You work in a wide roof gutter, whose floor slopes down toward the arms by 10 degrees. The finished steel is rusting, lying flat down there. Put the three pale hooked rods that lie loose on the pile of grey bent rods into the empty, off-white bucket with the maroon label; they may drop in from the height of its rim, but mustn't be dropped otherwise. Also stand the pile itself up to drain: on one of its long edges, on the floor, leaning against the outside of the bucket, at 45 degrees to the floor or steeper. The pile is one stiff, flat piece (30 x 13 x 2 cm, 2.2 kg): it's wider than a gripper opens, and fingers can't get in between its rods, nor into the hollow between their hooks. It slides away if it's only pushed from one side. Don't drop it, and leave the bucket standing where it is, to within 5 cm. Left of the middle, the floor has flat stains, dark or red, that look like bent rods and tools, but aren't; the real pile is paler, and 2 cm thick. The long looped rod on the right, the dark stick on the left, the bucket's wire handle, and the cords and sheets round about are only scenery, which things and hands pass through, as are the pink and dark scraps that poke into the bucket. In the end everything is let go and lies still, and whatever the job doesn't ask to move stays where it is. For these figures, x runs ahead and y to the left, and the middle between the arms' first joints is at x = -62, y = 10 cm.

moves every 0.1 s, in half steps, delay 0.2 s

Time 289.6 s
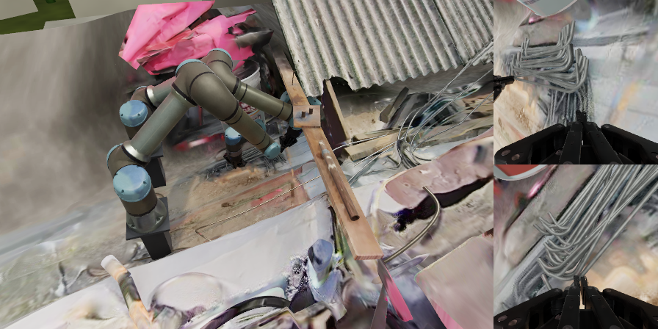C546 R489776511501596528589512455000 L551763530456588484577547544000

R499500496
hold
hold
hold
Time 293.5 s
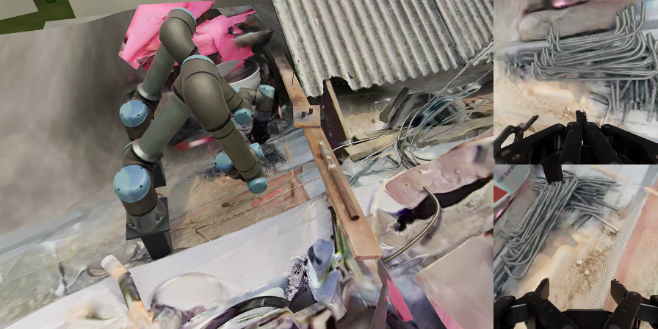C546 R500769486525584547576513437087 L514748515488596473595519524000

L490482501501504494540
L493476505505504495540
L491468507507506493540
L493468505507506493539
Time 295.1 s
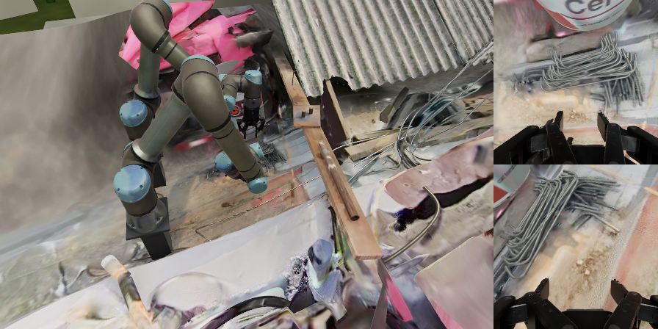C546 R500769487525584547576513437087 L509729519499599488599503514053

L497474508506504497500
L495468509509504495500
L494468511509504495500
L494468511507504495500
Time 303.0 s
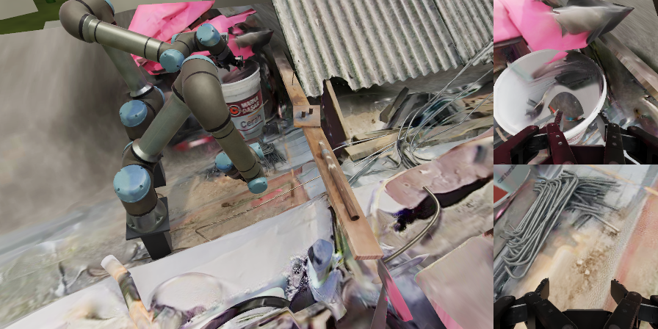C546 R500769487525584547576513437087 L489656567529568567596482476053

L473400593559494508500
L472388585563494511500
L471378575565494513500
L471370561567492513500
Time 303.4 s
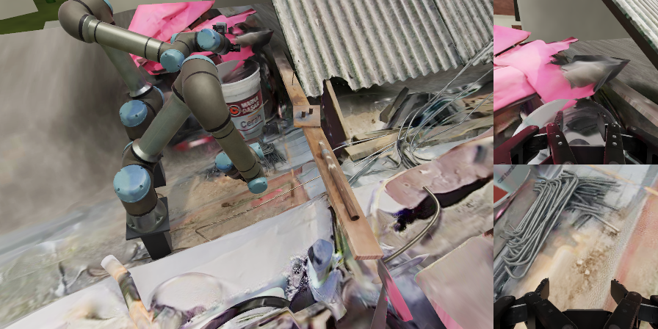C546 R500769487525584547576513437087 L485641583524544587597495476053

L474366545567492515500
L476362529565492513500
L480358513565494513500
L480364495565492515500
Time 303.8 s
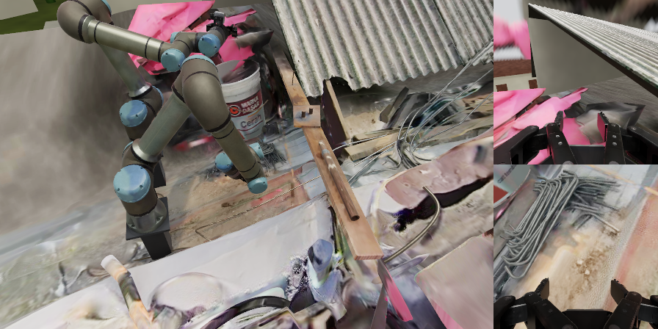C546 R500769487525584547576513437087 L480617593518506598597513482053

L484370482565492515500
L488378468561492515500
L494388459559494514500
L495398449555492514500
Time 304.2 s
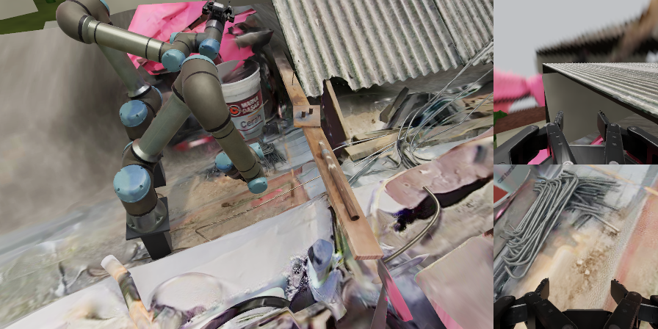C546 R500769487525584547576513437087 L477592592514467593596526495053

L498410445553494511500
L500422441547494511500
L502436442543494510500
L502446444537494509500
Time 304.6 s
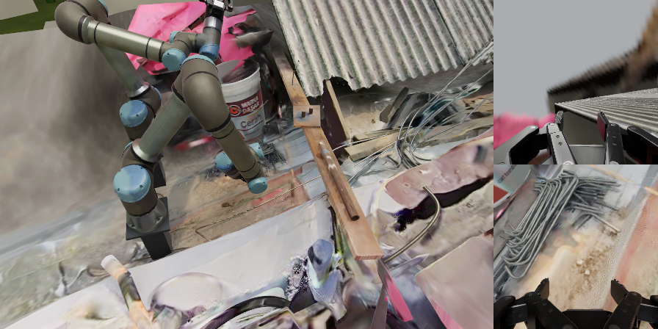C546 R500769487525584547576513437087 L476574583515438577594533509053

L503458450531496506500
L504470458525498506500
L502480470520498505500
L502490482512498504500
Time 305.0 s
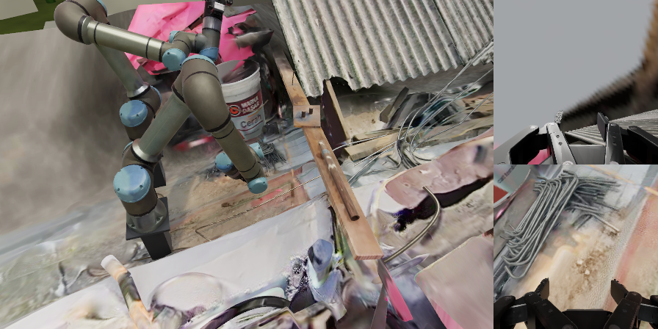C546 R500769487525584547576513437087 L477564573516423561592535520053

L501496492
hold
hold
hold
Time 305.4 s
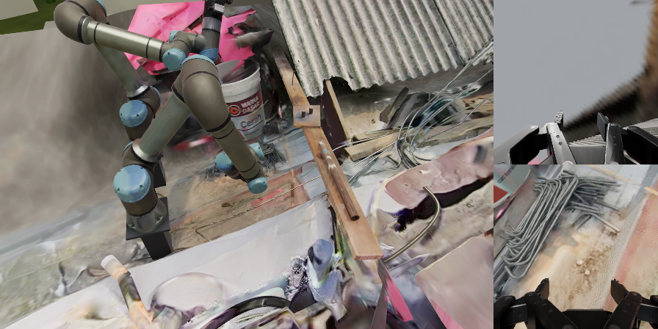C546 R500769487525584547576513437087 L477562570516419556591535523053

hold
L518516490505500507500
L563562470516498527500
L623636440533498553500
L668720410548498577500
L616664435533500555500
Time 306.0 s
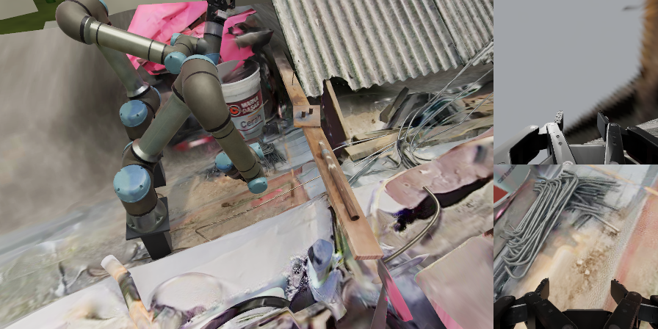C546 R500769487525584547576513437087 L484569567524417551587542526053

L611712425540504564500
L606788408547514581500
L590758422541512570500
L545776421537518570500
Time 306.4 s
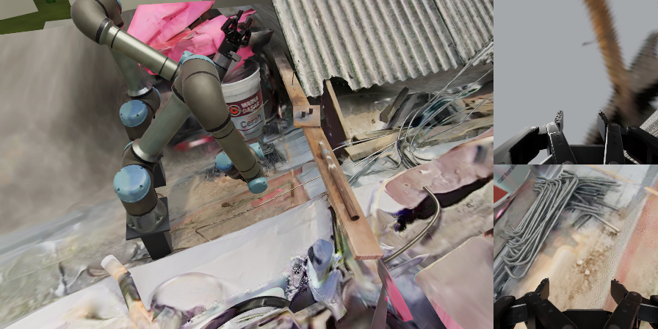C546 R500769487525584547576513437087 L511615550566429524558569543053

L504818414540524578500
L498780425535522569500
L456746437526524560500
L428736439522526560500
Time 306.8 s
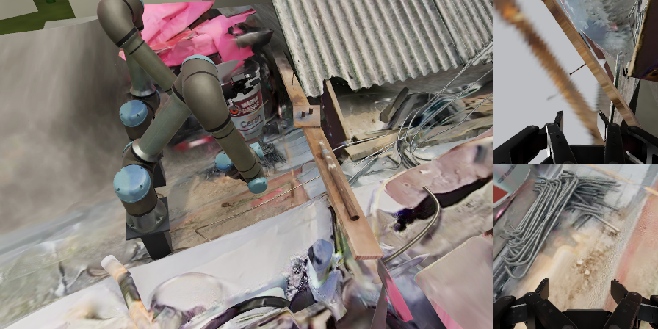C546 R500769487525584547576513437087 L515670534594465499529578555053

L433704448519522551500
L437636463511516536500
L453586477507510523500
L462570481505510521500
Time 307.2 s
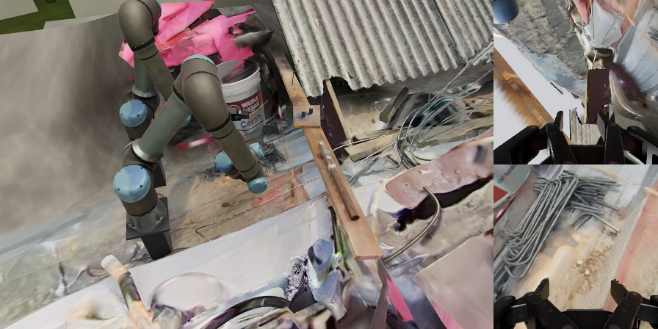C546 R500769487525584547576513437087 L506701526599492486515578560053

L493516495
hold
hold
hold
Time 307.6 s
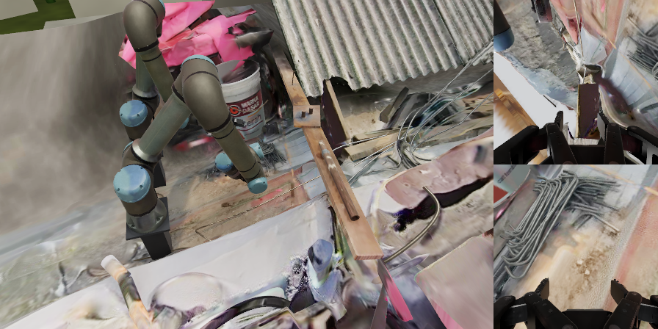C546 R500769487525584547576513437087 L500711523598502481510578562053

hold
L497510506
L495520509501500504500
L492530513501500506500
L492530513503500508500
L492532513503500508500
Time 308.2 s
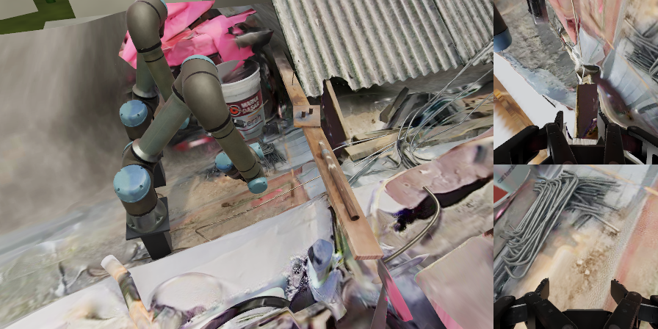C546 R500769487525584547576513437087 L500713525598503481509578562053

L492530511503500508500
L495528509501500506500
R495502507498498500500 L492526511501500506500
R490504517496498497500 L492526511501500506500
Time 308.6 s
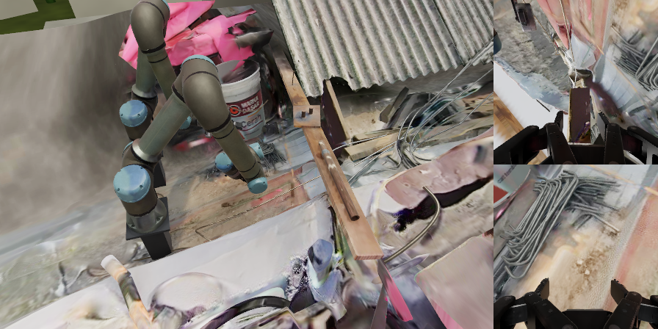C546 R500769487525584547576513437087 L498719527598509481505577563053

R487504524 L490530513503500506500
R485504524496498497500 L490530511501500506500
R485504522496498497500 L488530512501500506500
R487504522495498495500 L488528511501500508500
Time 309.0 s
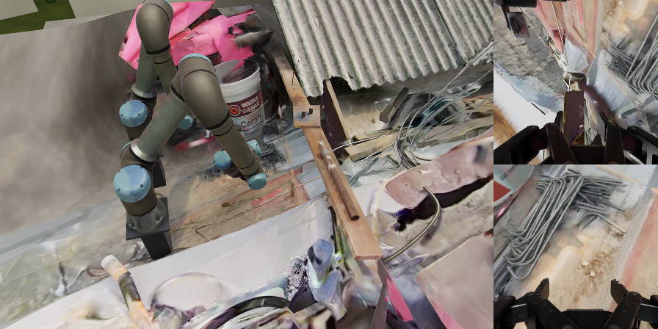C546 R498770490526585546577511437087 L497724529597513481502577564053

R489502521 L490528511501502506500
R487502520496498497500 L491526509501502506500
R487504522496498497500 L488528511501500506500
R487504524494498497500 L486528510501500508500
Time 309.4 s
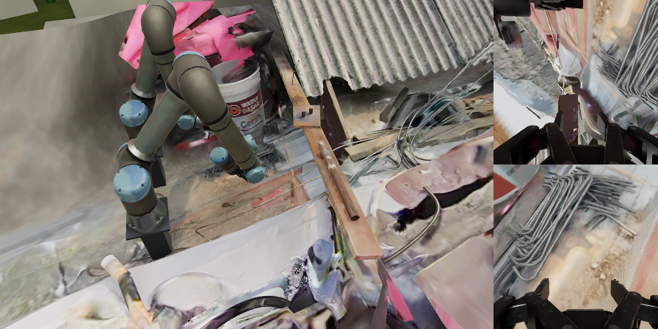C546 R495770493527586544578507438087 L495729531597517481499577564053

R485504524496498497500 L486530510499500506500
R485504522496498497500 L486530510499502506500
R485506522497498495500 L486530510499500506500
R487506520 L489524509501500506500
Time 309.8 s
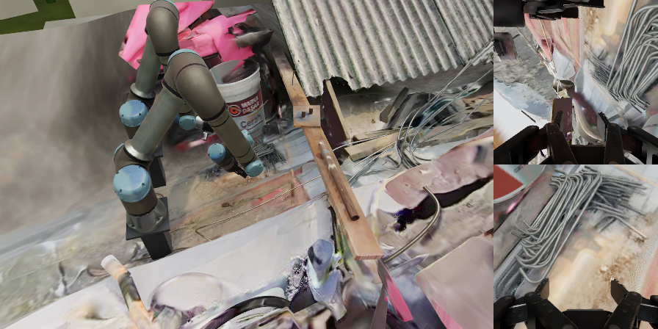C546 R493771498528586542579504439087 L493734533596521481496577564053

R487506520496498497500 L487524508499500506500
R485506520496498497500 L485526508499502506500
R483506522494498497500 L482530510499500508500
R485506522 L483528508499500508500
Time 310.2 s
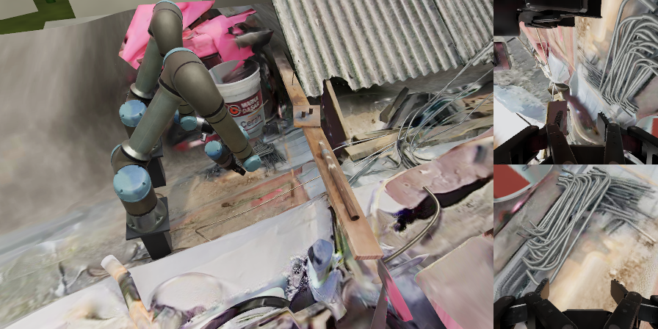C546 R490772502529587540580501440087 L490739535595525480493577564053

R485506524496498497500 L483528508499500508500
R485508524496498497500 L483528508499502506500
R485506520494498497500 L485526508499502506500
R490506517 L485524508
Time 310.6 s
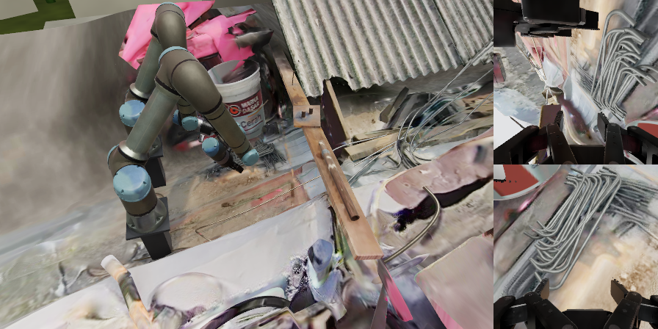C546 R488772506531587539580498440087 L487743536594529480490577563053

R490506517496498497500 L483524506497500506500
R492508517 L481526505497500506500
R489508519496498497500 L481528505497500508500
R492508517 L481528507499500506500
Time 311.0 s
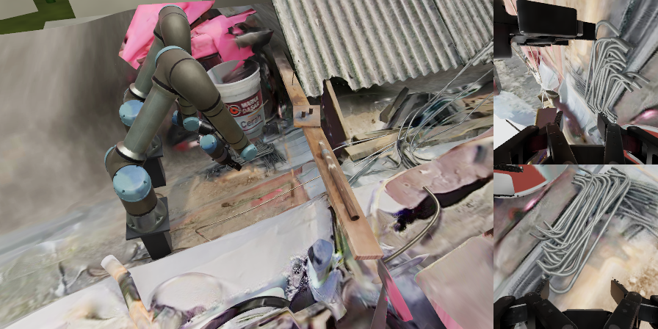C546 R485773510532587537581495442087 L484749537592532479488577562053

R490508517 L481526505499500506500
R492508513498500500500 L483522506499500506500
R495506509 L490514503
R497506508496500497500 L490514503497500504500
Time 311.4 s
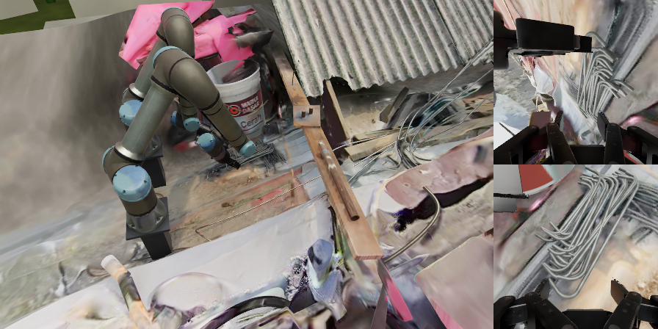C546 R484774513532587536581494442087 L481753538591535479485577562053

R497506506 L488514500
R495506507 L486516502497502504500
R497506508 L488512502
R497506508 L490512503497500504500
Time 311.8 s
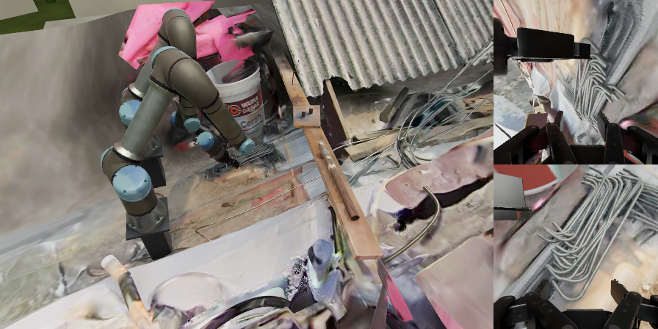C546 R484775514533588535581492442087 L479755539591536478483578561053

R499506506498498500500 L490512501
R497506504 L492512501
R497506504 L490510501500500502500
R497504504 L492508501
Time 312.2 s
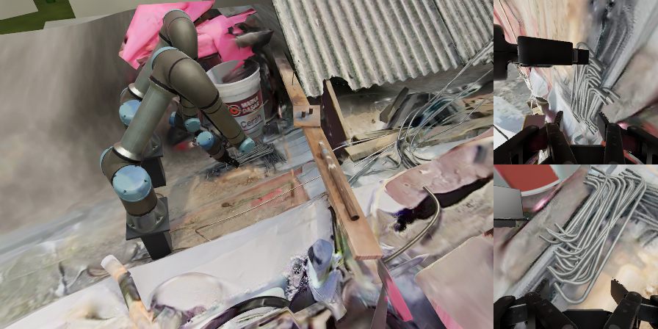C546 R483775516534588535581492443087 L477757539590538478482578560053

R499504504 L492508501497502504500
R499504504 L494508501
R498504502 L494506501
R498504502 L496506499
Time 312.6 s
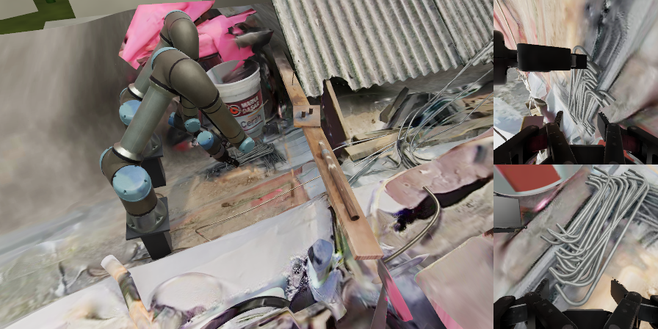C546 R483776516533588535582491443087 L476759539589539477481578559053

R498504502 L496504499
R498504502 L496504499
R500504502 L494504499
R498504502 L494506499500500502500
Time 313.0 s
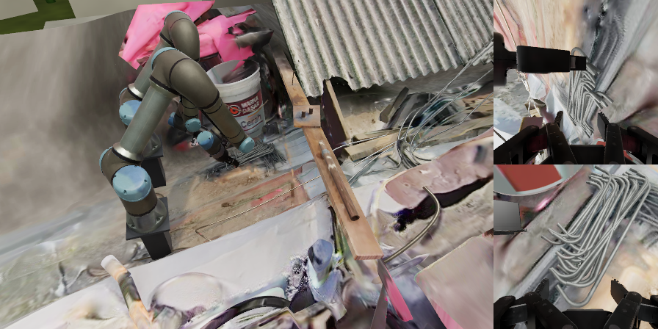C546 R483776517533588535582491443087 L475760540589539477481578559053

R498504502 L494506499
R498504502 L494506501
R498504502 L496504501
R500504502498500500500 L496504501498500502500
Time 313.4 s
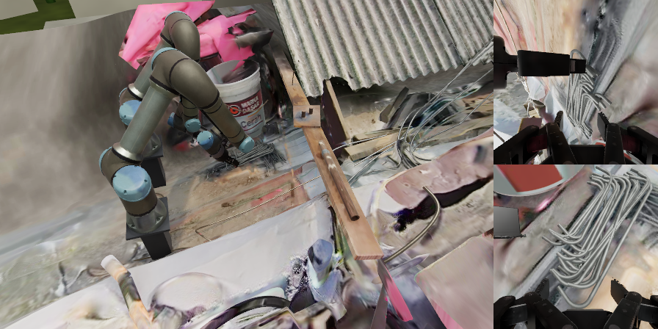C546 R483776517533588535582491443087 L474761539589540477481578559053

L496504499
R498504502 L496504501
R498504500 L498504500
hold
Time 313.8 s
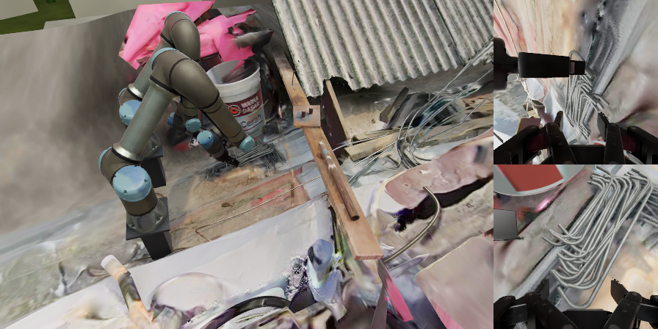C546 R483777518534588534582491443087 L474761540589540476480579558053

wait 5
R500504502
R502510502
R502512502500500498500
R502512502
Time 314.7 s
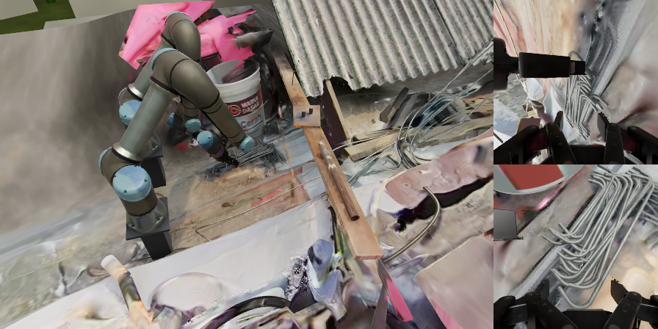C546 R483778518534588534582491443087 L473762540589540476480579558053

R500508502
R498508500
R500506502
R502508502
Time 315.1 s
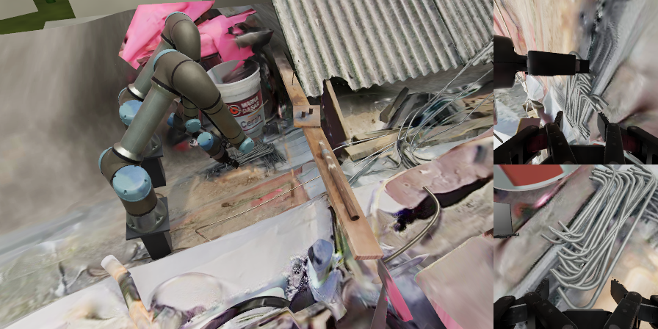C546 R483779518534588534582490443087 L473762540589540476480579558053

R502508502
R502506500
R500506500
R502506500
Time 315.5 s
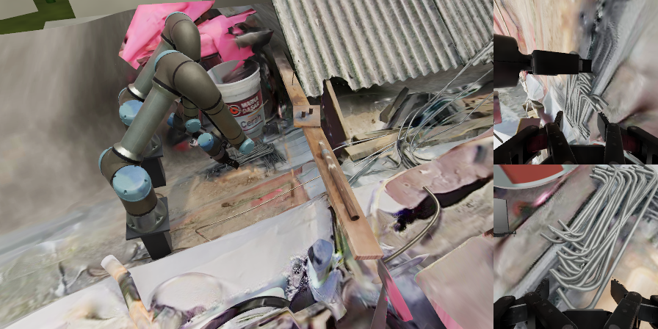C546 R483781518534588534582490443087 L473762540589540476480579558053

hold
R502502502
R502502502
R502504502
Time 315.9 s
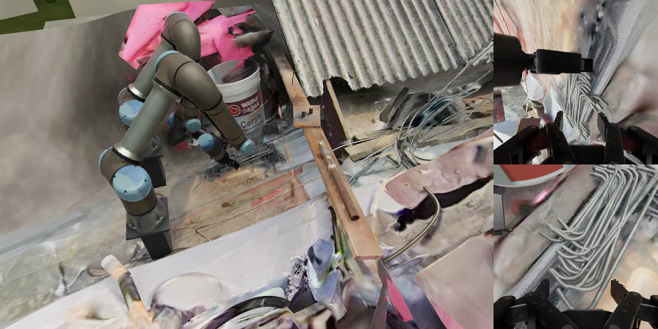C546 R483782518534588534582490443087 L473762540589540476480579558053

R502504502
R502504502
R501502504
R501502504
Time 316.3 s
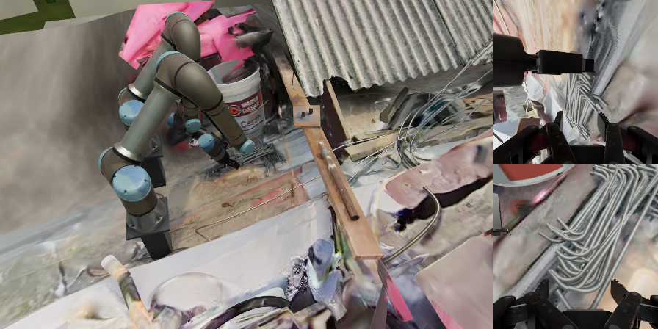C546 R484782519534588534582490443087 L473762540589540476480579558053

R501502504
hold
R500500502
R500500502500500500460
